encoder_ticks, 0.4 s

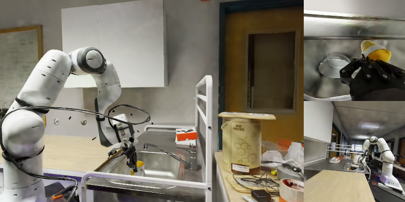R joints -3 26 3 -134 -60 170 113, 534 42 -52, 25 -12 -96, 81 58 13, 8. Camera -100 -726 403, 71 70 -5, 70 -71 -1
2013,2349,2083,523,1366,3985,3337,8

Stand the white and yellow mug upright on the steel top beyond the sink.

1887,2134,2260,454,1690,3849,3039,0
